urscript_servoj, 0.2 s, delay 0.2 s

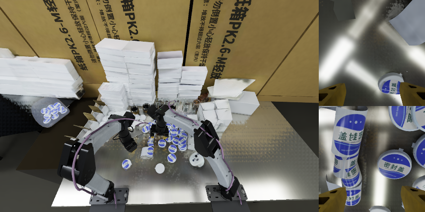R joints 45 131 118 -73 -11 45, 301 41 78, -9 18 -98, 1 -98 -18, 59. L joints -19 92 65 -67 4 31, 244 217 85, -8 -4 -100, -76 -64 9, 58. Camera -95 18 826, 66 1 -75, -2 -100 -3
servoj([0.7898, 2.2945, 2.0560, -1.2708, -0.1934, 0.7797]) # right
rq_move(95) # right
servoj([-0.3240, 1.6077, 1.1411, -1.1632, 0.0626, 0.5471]) # left
rq_move(98) # left

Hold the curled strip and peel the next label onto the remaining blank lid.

servoj([0.7935, 2.0601, 1.7630, -1.0787, -0.1807, 0.3963]) # right
servoj([-0.2965, 1.8753, 1.4860, -1.3095, 0.1323, 0.2843]) # left
rq_move(101) # left
